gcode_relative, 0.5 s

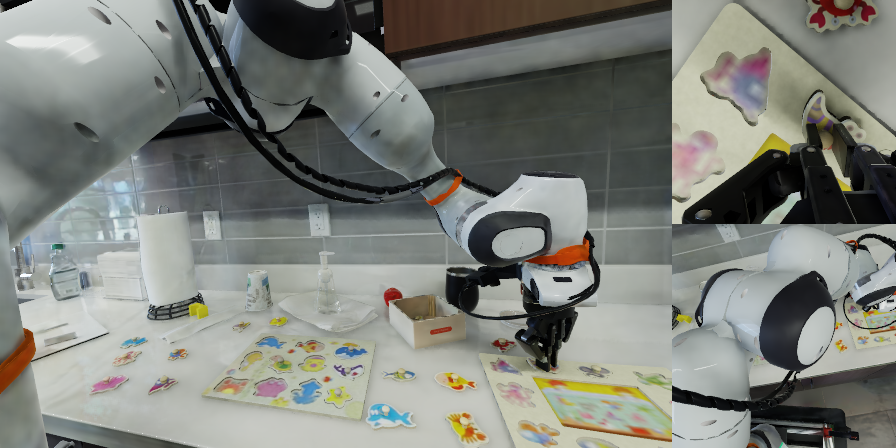R 571 -420 25, 21 -3 -98, 74 -64 18, 12. Camera -8 -313 352, 88 46 -11, 46 -89 -7

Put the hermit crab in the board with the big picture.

G91 G1 X-0.7 Y0.0 Z0.1 A-0.1 B0.0 C-0.1 S27.3
